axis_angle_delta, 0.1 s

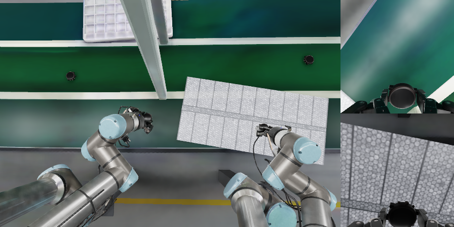R 342 -411 72, 29 0 -96, 0 100 0, 53. L 387 140 93, 20 -21 -96, 74 67 0, 50. Camera 294 2 993, 13 3 -99, 0 -100 -3

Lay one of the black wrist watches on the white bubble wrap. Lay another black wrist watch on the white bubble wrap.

right position: -2.9 -0.9 -4.3; rotation: -0.06 -1.00 0.02 0.1; gripper: 1.4
left position: -2.6 -10.9 -0.2; rotation: -0.01 0.00 -1.00 14.5; gripper: 1.0
